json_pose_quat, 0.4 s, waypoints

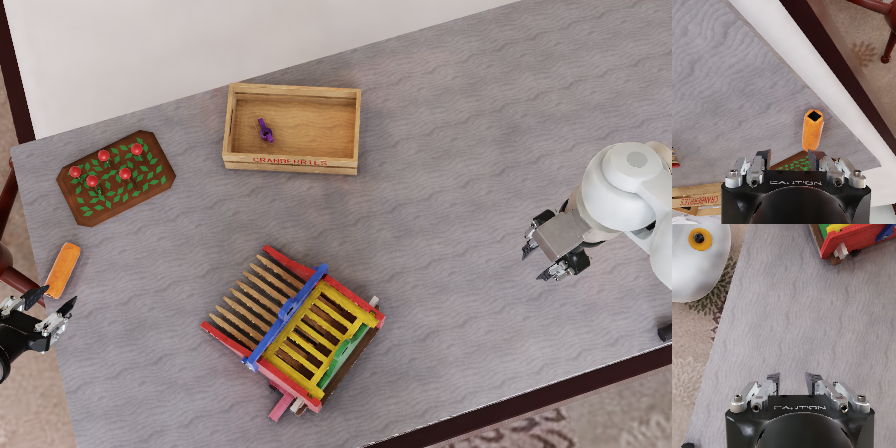R 445 -346 229, 0 16 -99, 95 32 6, 33. L 592 331 158, 59 -42 -69, 58 81 0, 47. Camera 164 15 1458, 32 -8 -95, -25 -97 0
{"right": {"position": [0.445, -0.346, 0.229], "rotation": [0.044, -0.578, -0.812, -0.066], "gripper": 0.033}, "left": {"position": [0.592, 0.331, 0.158], "rotation": [0.375, 0.280, 0.876, -0.119], "gripper": 0.047}}

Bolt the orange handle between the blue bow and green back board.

{"right": {"position": [0.425, -0.391, 0.219], "rotation": [0.053, -0.595, -0.799, -0.072], "gripper": 0.032}, "left": {"position": [0.616, 0.359, 0.138], "rotation": [0.365, 0.268, 0.885, -0.105]}}
